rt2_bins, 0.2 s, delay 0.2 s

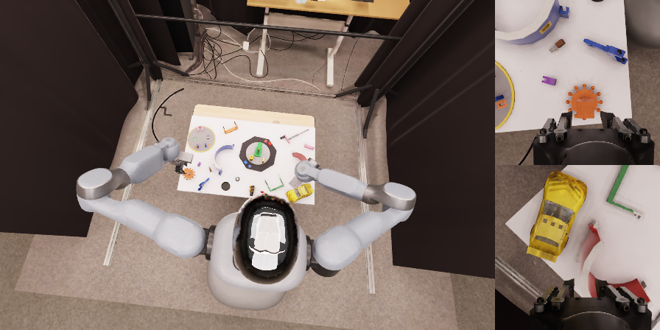R 408 -250 111, 27 -21 -94, 63 78 0, 30. L 365 410 100, 0 -1 -100, -100 9 0, 43. Camera -1 42 1400, 31 2 -95, 10 -99 1

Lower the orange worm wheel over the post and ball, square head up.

0 128 128 128 128 128 128 180 128 128 122 128 128 128 145
